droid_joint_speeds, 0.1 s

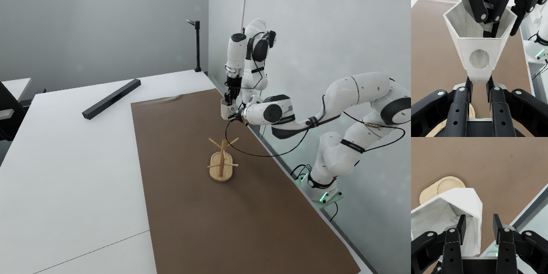R joints 16 -2 29 -95 1 94 101, 380 -3 332, 2 1 -100, -82 -57 -2, 40. L joints -35 -26 7 -136 -56 125 88, 404 73 308, 3 -81 -59, -99 -8 6, 21. Camera 840 846 953, -25 -70 -67, -94 34 0

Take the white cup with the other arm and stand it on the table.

[0.01, -0.01, -0.01, -0.01, 0.00, 0.00, 0.00, 0.55, 0.00, -0.01, 0.00, -0.01, 0.00, 0.00, 0.01, 1.00]
